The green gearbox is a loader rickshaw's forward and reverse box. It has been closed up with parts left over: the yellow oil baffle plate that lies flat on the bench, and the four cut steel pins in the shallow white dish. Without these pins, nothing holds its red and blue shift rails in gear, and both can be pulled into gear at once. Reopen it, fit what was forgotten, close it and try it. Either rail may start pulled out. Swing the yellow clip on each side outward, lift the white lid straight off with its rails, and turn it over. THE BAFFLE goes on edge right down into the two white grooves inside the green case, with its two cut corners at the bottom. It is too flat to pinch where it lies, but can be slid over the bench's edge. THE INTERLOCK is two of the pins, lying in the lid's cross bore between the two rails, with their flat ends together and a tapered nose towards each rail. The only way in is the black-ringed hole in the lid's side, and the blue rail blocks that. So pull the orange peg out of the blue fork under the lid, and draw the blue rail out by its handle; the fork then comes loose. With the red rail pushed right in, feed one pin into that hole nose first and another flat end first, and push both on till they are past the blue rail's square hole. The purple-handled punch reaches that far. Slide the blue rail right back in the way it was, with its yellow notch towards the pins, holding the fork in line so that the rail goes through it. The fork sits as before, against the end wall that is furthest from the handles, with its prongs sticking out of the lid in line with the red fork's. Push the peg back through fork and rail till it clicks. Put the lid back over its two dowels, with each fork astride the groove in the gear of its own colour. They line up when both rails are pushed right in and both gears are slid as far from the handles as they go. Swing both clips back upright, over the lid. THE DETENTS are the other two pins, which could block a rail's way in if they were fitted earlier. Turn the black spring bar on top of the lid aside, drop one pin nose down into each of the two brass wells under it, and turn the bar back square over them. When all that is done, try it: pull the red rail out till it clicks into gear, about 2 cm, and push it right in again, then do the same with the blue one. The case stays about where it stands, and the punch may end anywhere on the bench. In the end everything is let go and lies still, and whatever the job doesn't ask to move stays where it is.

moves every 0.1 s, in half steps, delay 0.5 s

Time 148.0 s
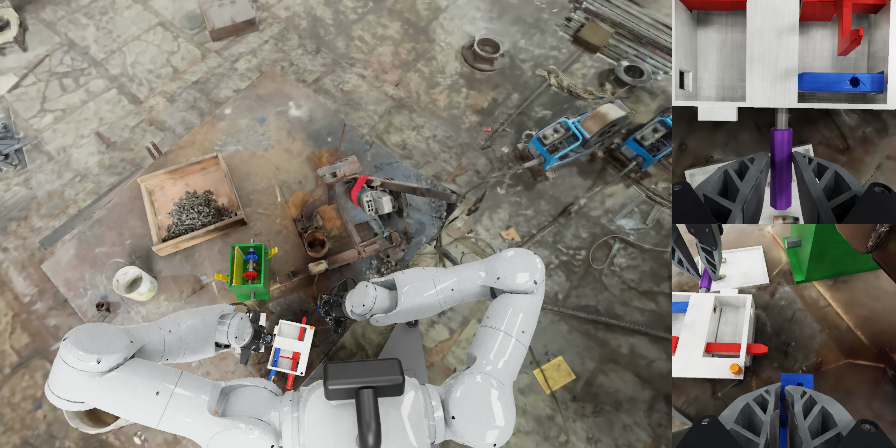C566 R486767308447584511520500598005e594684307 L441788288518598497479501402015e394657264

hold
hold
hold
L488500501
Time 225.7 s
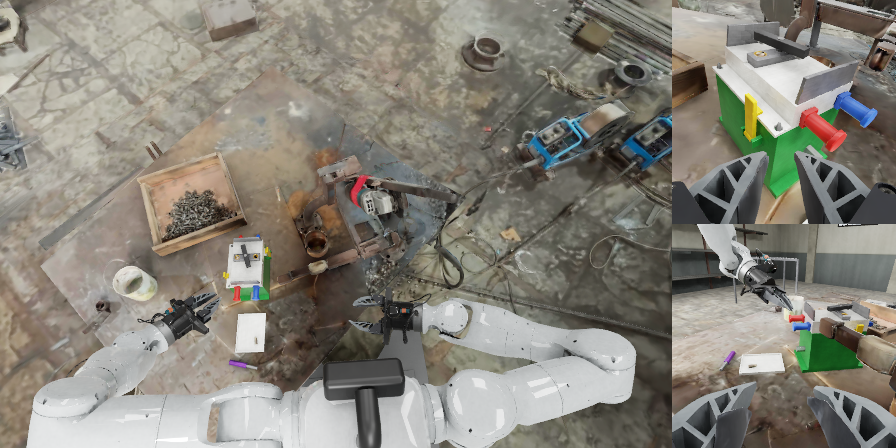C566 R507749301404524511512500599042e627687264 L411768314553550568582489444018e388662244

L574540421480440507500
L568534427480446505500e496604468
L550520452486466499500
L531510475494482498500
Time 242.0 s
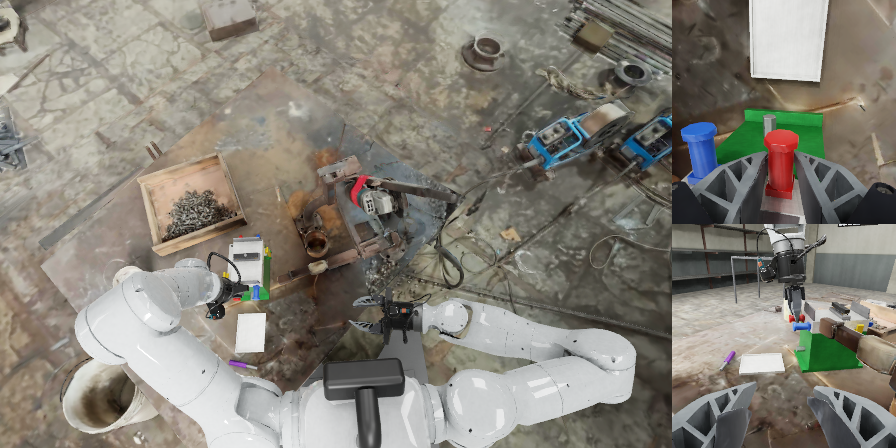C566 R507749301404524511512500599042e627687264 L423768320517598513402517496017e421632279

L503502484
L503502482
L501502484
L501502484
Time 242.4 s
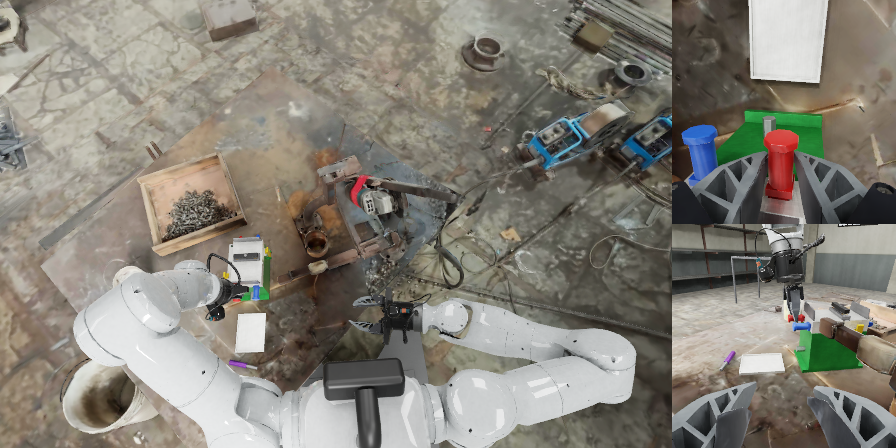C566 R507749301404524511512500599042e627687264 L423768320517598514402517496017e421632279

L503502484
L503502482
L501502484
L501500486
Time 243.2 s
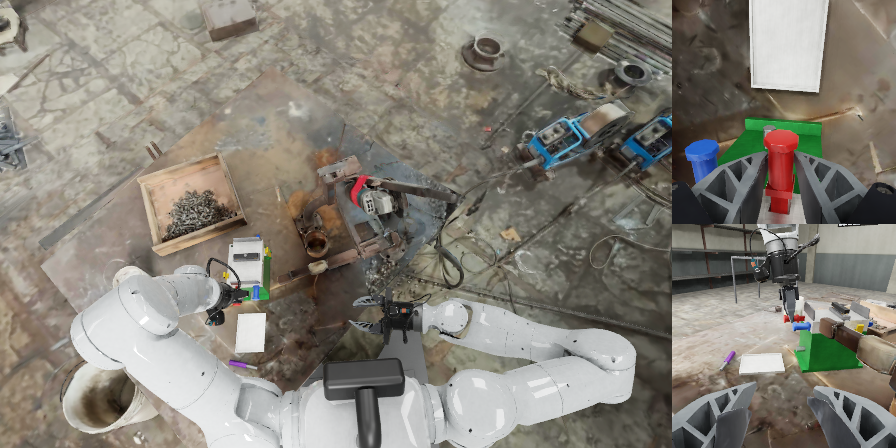C566 R507749301404524511512500599042e627687264 L423768316517598514402517496017e420631278

L502500494
L502502494
L502502494
L502500494
L502500494
L502502494
L502502494
L502500494
L502500494
L502502494
L502502494
L502500494
L500500494
L500502494
L502502494
L502500494
L502500494
L502502494
L502502494
L500500494
L500500494
L502502494498500500514
L502502494498500500512
L502500494500500500509
L502500496
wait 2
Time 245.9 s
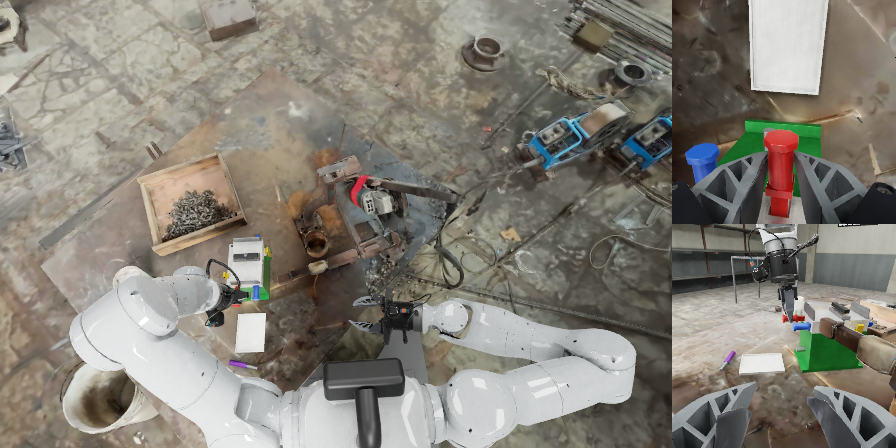C566 R507749301404524511512500599042e627687264 L423768316517598513402517496018e420631277

L501500482
L502500466
L510496462500498500500
L515490469504498500500
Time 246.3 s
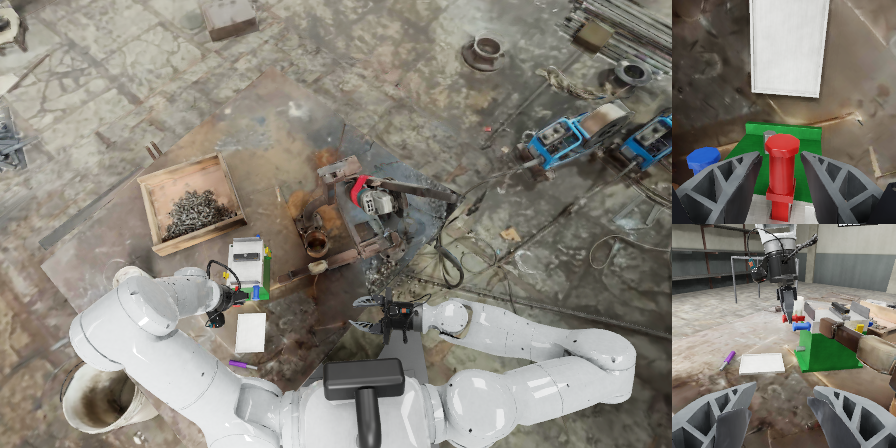C566 R507749301404524511512500599043e627687264 L423768315517598513402517496028e420630277

L519486487506498498500
L520486501506500500500
L511492517
L505496522
L497498528
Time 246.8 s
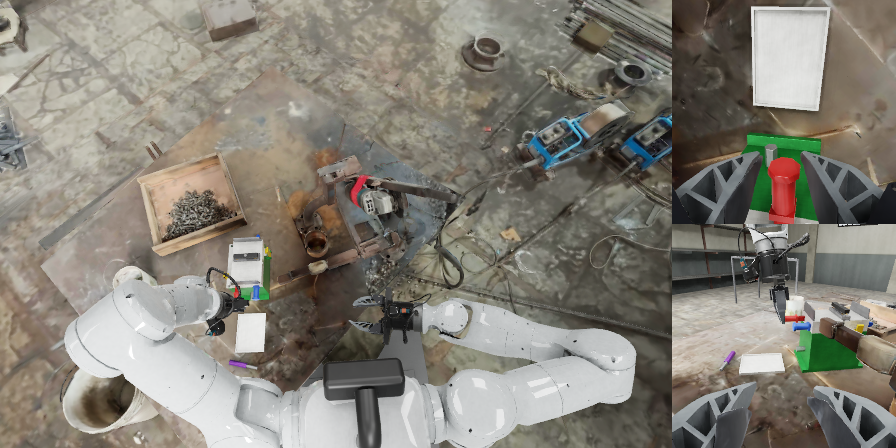C566 R507749301404524511512500599043e627687264 L424768309516597515402517495028e420629275

L496498532
L499498530
L499498526
L497498516
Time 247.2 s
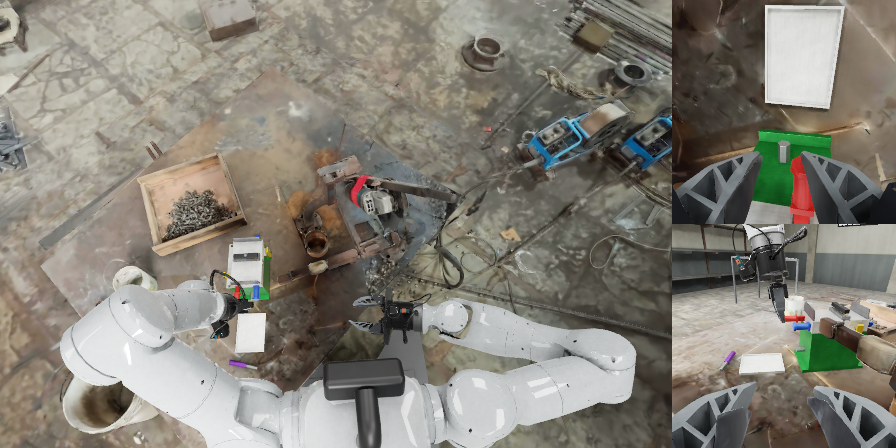C566 R507749301404524511512500599043e627687264 L427766311516597517402517495028e421627273

L498498510
L498498508
L498496508
L500496508
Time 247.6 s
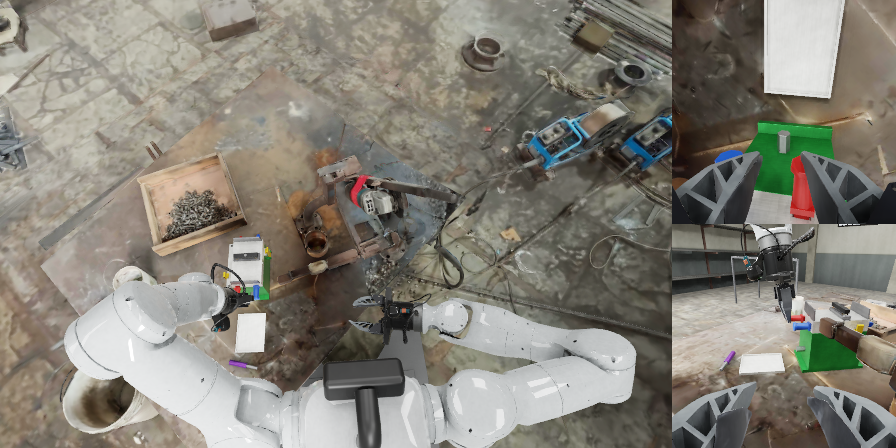C566 R507749301404524511512500599043e627687264 L427766315516597517402517495028e421628275

L500498506
L500498506
L500498506
L500498506
L500498506
L500498506
L504484498
L508470490
L530474507496500500500
L547486524492500498500
L543494528494504500500
L527498517494502500500
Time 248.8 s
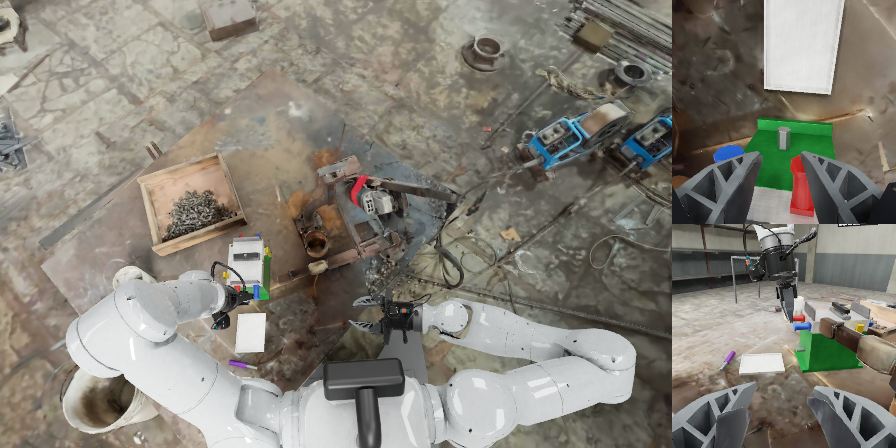C566 R507749301404524511512500599043e627687264 L427766315516597517402517496028e422628275

L514500505
hold
L498502496
L498502496
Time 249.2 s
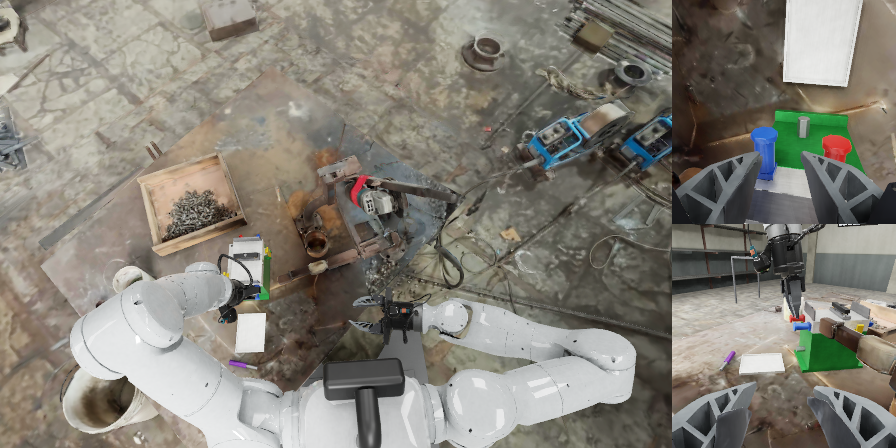C566 R507749301404524511512500599043e627687264 L434761319517597515402517495028e426625275

L498502494
L500502494
L500502494
L500502494
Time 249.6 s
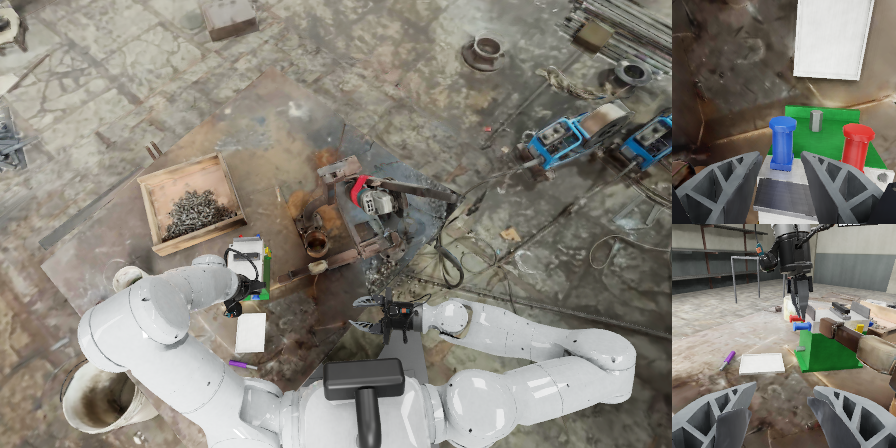C566 R507749301404524511512500599043e627687264 L436761321517598514402518495028e427626276

L500502494
L500504494
L500502494
L500502496
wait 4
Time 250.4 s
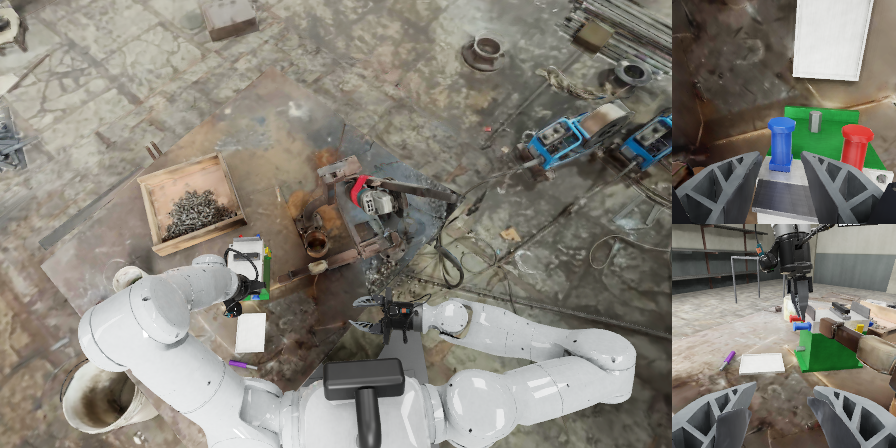C566 R507749301404524511512500599043e627687264 L436761320517598513402518495028e427626277

L502512498
L504522500
L506528502
L504530504
L504524504500502500500
L504518504
L502508504
hold
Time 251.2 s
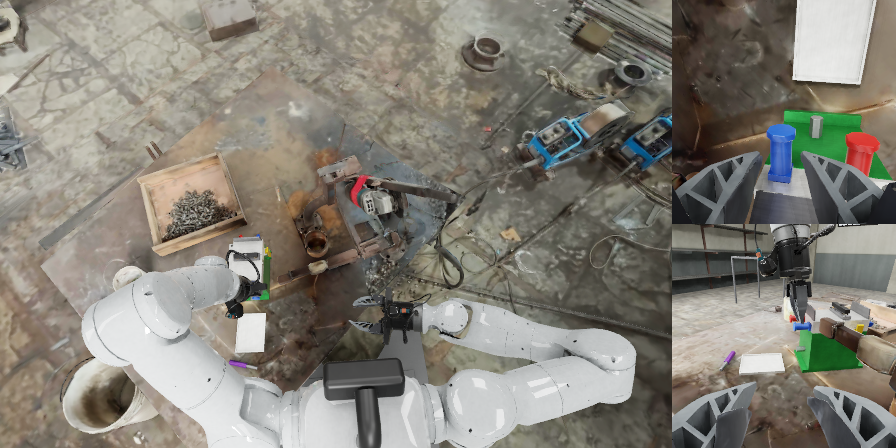C566 R507749301404524511512500599043e627687264 L436765320517598513402517495028e427628279

L498500502502500500472
L498500502502500500472
L500500500500500500484
L500500500500500500484
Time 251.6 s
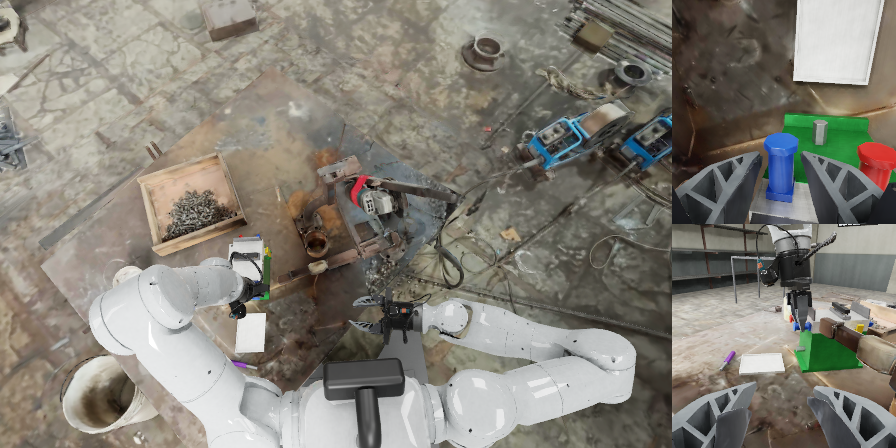C566 R507749301404524511512500599043e627687264 L437769320517598512402517496028e426630282

L498500500500500500484
L498500500
L500500502
L500500500
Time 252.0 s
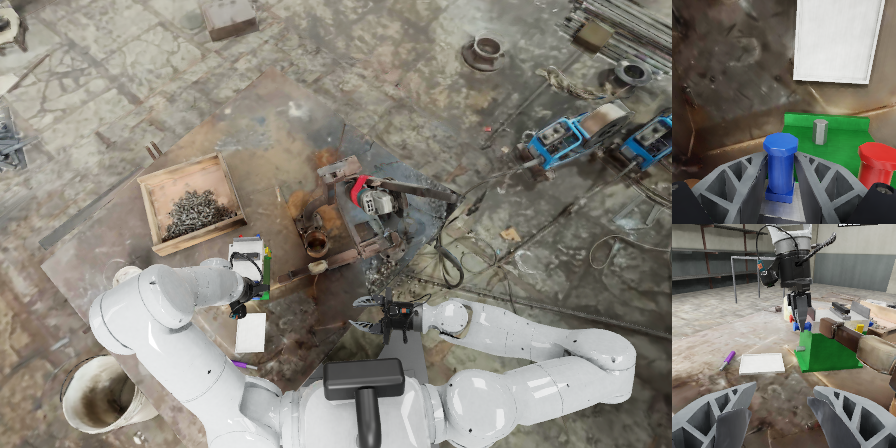C566 R507749301404524511512500599043e627687264 L437769321517598513402517496017e426631282

L498500500
L498500498
L500500494
L500500490
L501500488
L500500490
L500500490
L501500486
L501500484
L501500484
L501500486
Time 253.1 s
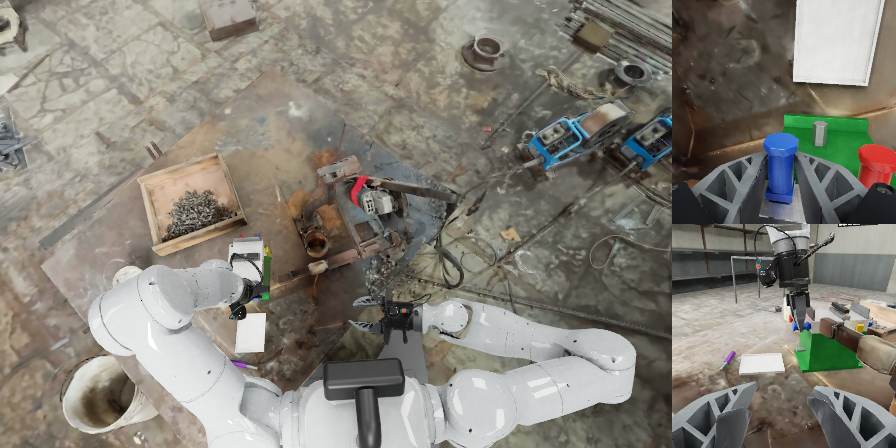C566 R507749301404524511512500599043e627687264 L437768320516598514402517496017e426630282

L500500500500500500490
L500500500
hold
hold
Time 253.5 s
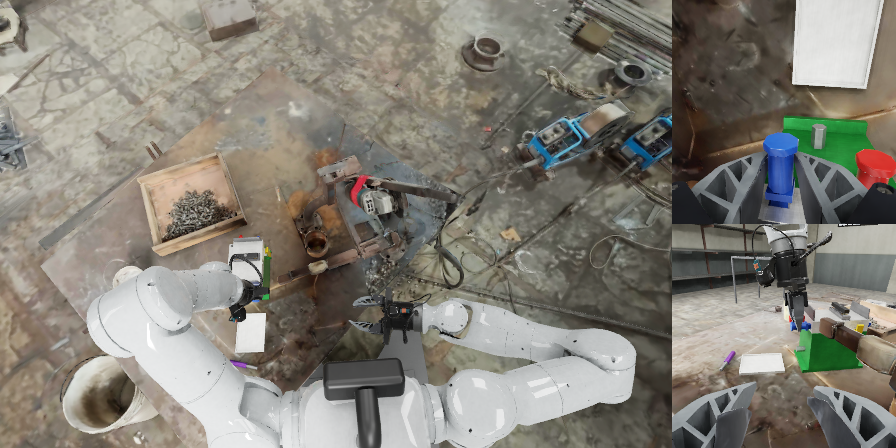C566 R507749301404524511512500599043e627687264 L437768319516598514402517496017e426630281

L500500500500500500514
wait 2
L500500500500500500490
L500500500500500500489
L500500500500500500494
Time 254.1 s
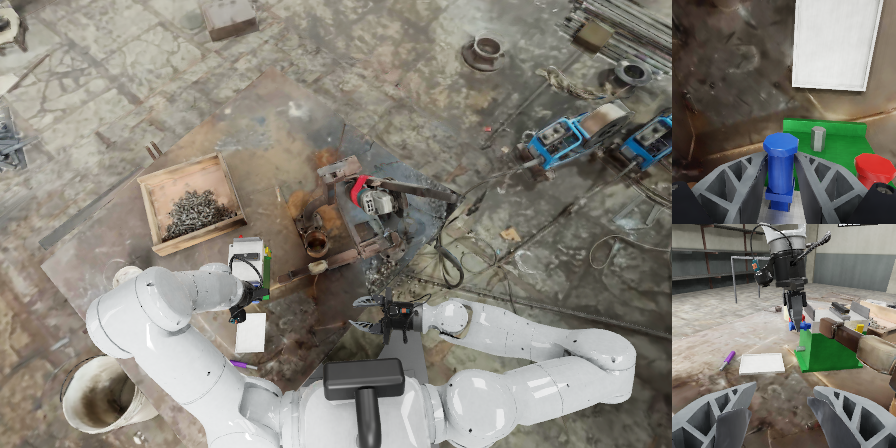C566 R507749301404524511512500599043e627687264 L437768318516598514401517497018e426630281

hold
hold
hold
L502500502
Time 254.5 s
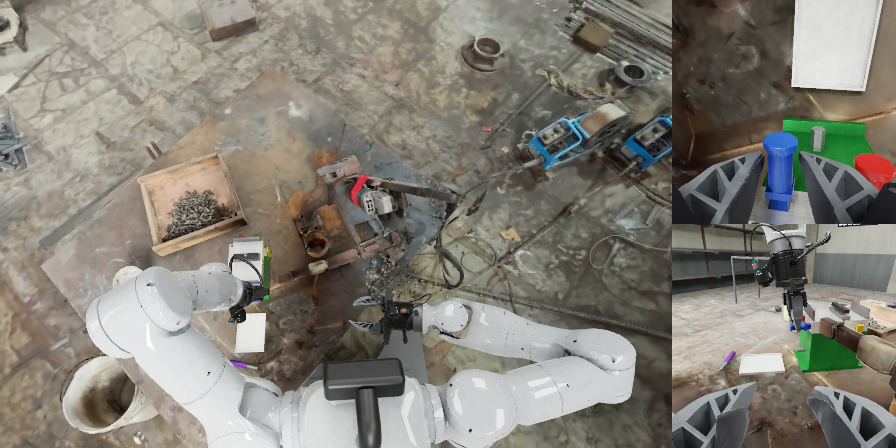C566 R507749301404524511512500599043e627687264 L437768318516598514401517496019e426630281

L502500504498500498500
L502500502498500498481
L500500504500500500481
L500500504500500500484
L500500504500500500484
L500500504500500500484
hold
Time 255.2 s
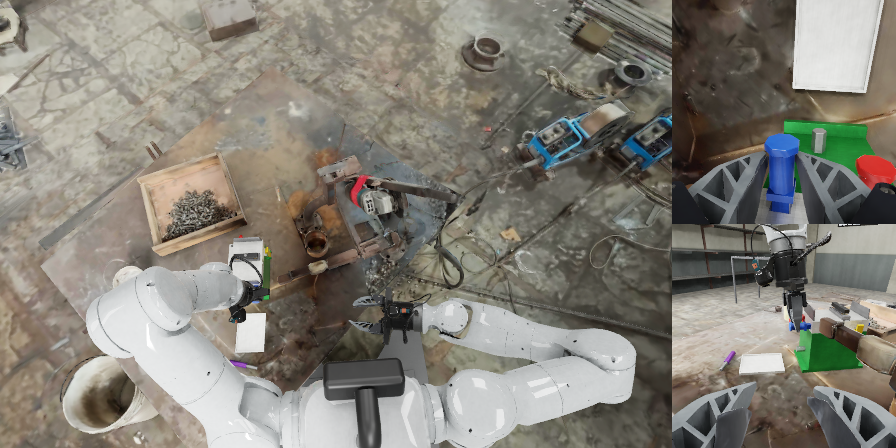C566 R507749301404524511512500599043e627687264 L437768318517598513402517496017e426630281

hold
hold
hold
hold
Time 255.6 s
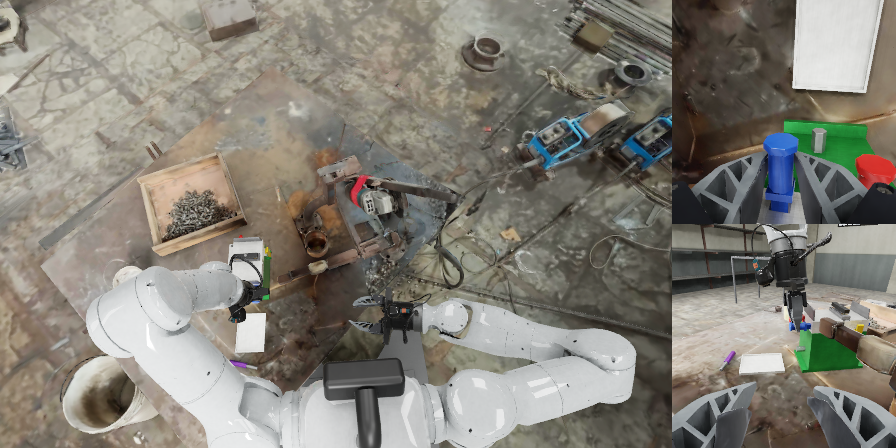C566 R507749301404524511512500599043e627687264 L437768318517598512402517496017e425630281

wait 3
L500500500
L500500496
L500500494
L500500492
L501500488
L501500488
L501500488
L501500488
L500500492
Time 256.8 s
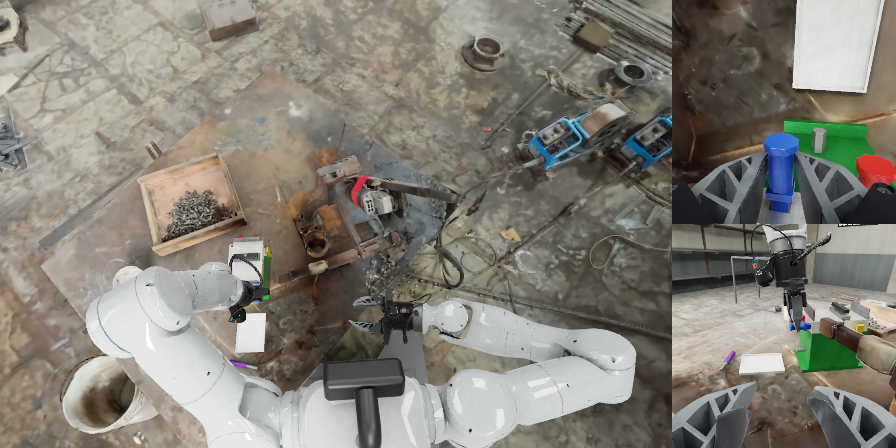C566 R507749301404524511512500599043e627687264 L437768318517598513402517496017e425630281

L500500494
L500500496
hold
hold
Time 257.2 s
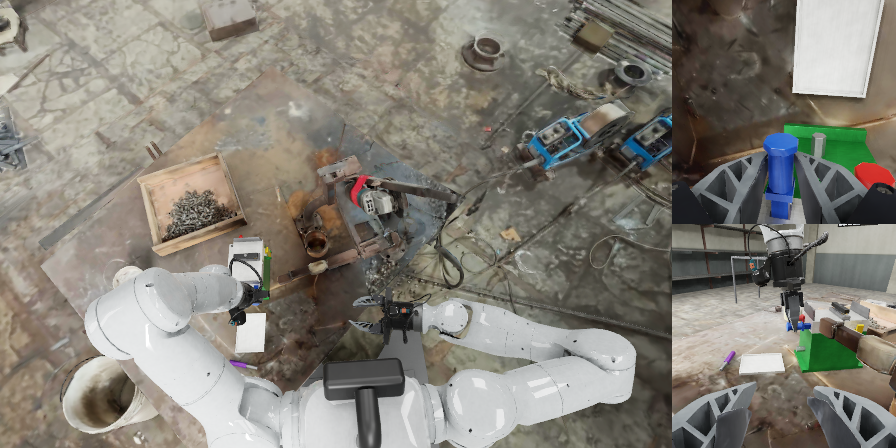C566 R507749301404524511512500599043e627687264 L437768316517598513402517496017e425629280

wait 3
L500502498500500500514
L500502498500500500512
L500500498500500500509
hold
L500500504
L500500506
L499500488
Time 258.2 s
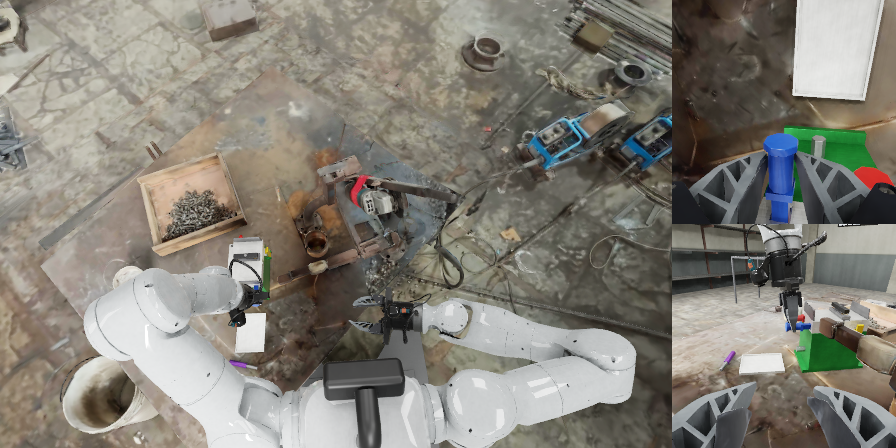C566 R507749301404524511512500599043e627687264 L437768315517598513402517496027e425629280

L499498472
L491496470504498500500
L483494475506498500500
L478494493506498500500
L477492511508498498500
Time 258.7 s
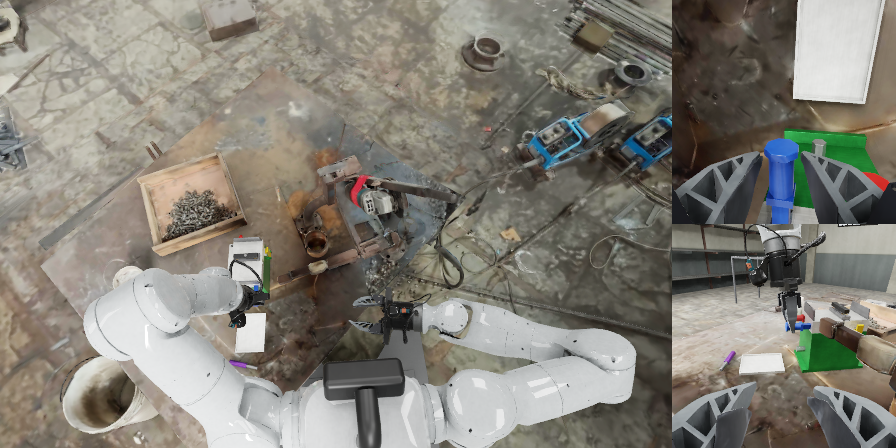C566 R507749301404524511512500599043e627687264 L437769314517598512402517497028e425629280

L485494525506498500500
L490496532
L496498534
L494500536
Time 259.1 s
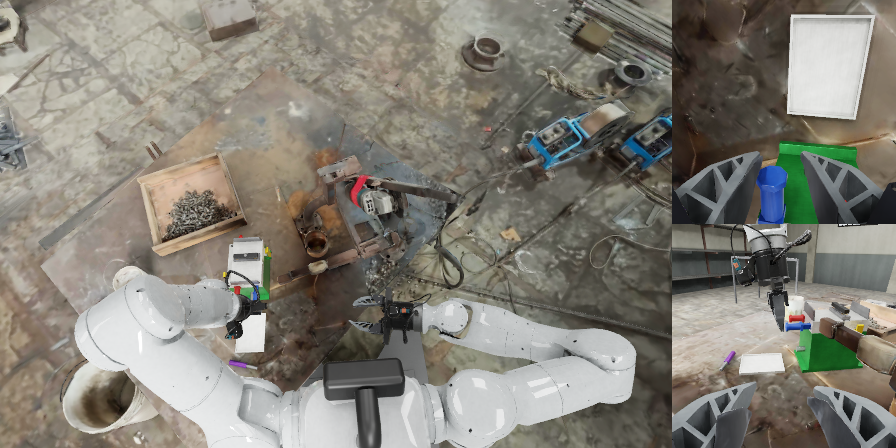C566 R507749301404524511512500599043e627687264 L435768308516598514402517496028e424628277

L494498536
L494496534
L495496528
L497496518
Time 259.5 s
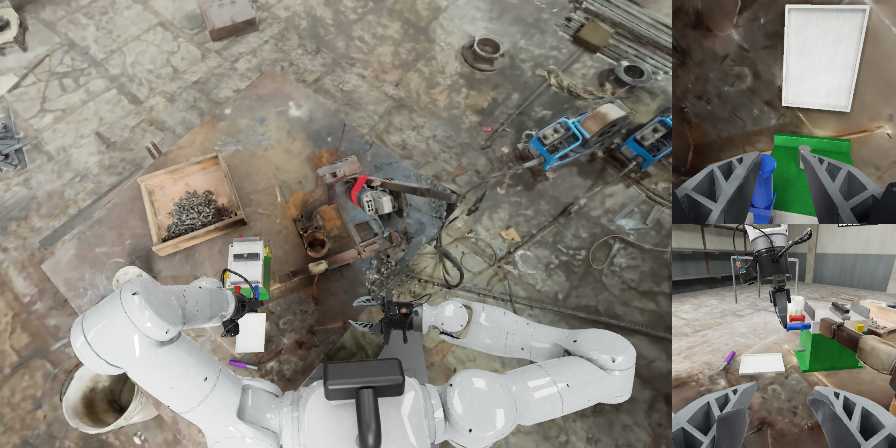C566 R507749301404524511512500599043e627687264 L433767311517597516402518496028e423628276

L497496514
L497496514
L497496514
L497496514
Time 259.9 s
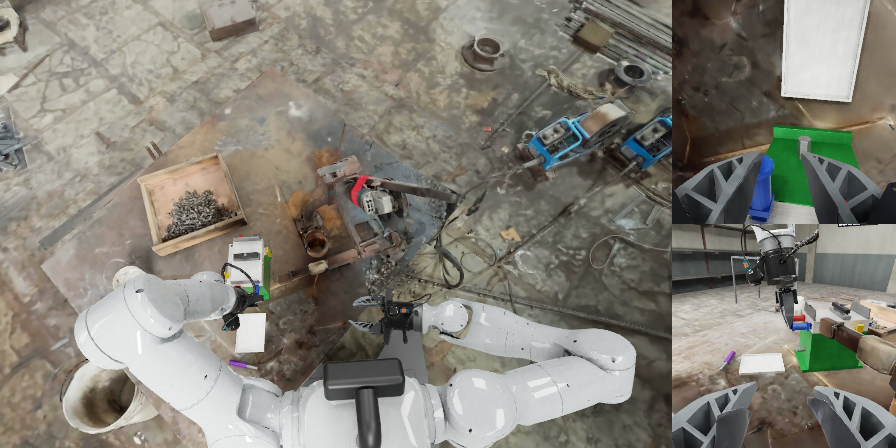C566 R507749301404524511512500599043e627687264 L433768314517597516402517496028e423629277

L497498512
L498498506
L500498506
L500498506
L495490486
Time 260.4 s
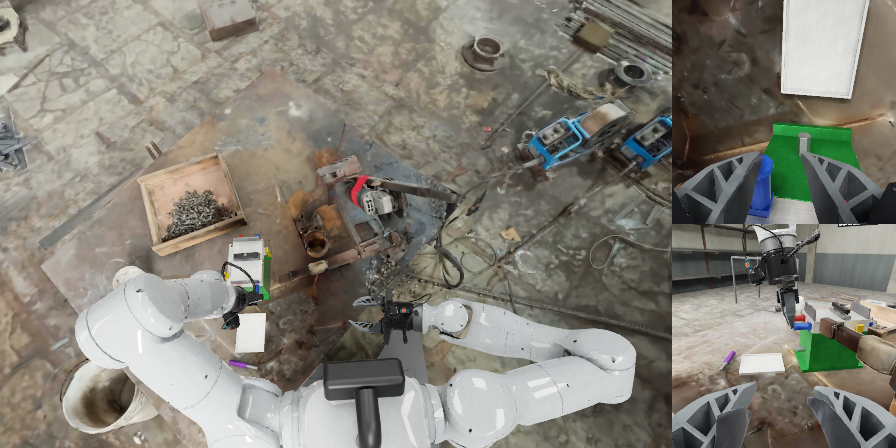C566 R507749301404524511512500599043e627687264 L433767315516597517402517496028e424629277

L492482466
L472472449500500500522
L453466444500500498522
L440464451500498500511
L442468455
L457478468
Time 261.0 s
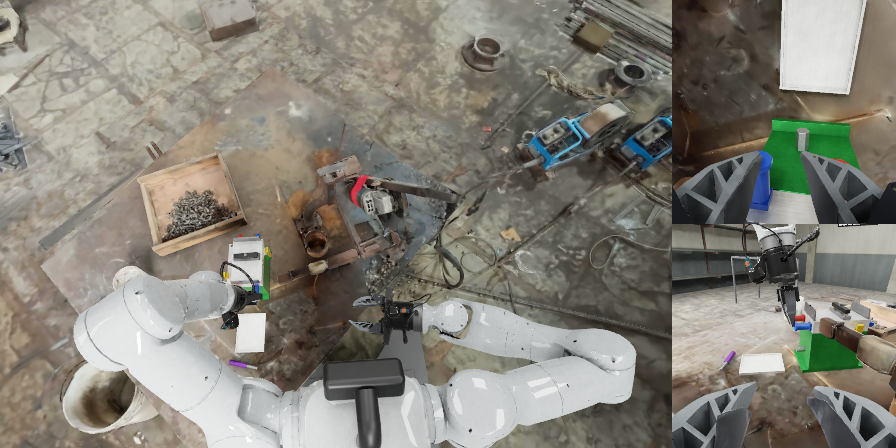C566 R507749301404524511512500599043e627687264 L432765313516597518402517496028e424627274

L473486479
L486492489
L494498494
L500500496
